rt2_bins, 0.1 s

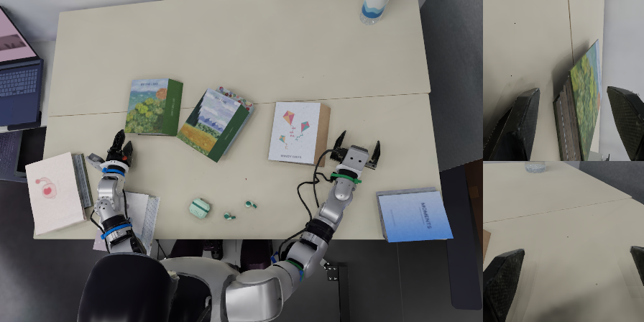R 349 -409 35, 89 -40 -21, -39 -92 5, 82. L 387 275 32, 94 0 -35, 35 -11 93, 52. Camera 134 -206 870, 19 14 -97, -1 -99 -15

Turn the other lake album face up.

0 128 128 128 128 128 128 0 128 127 128 128 128 128 91
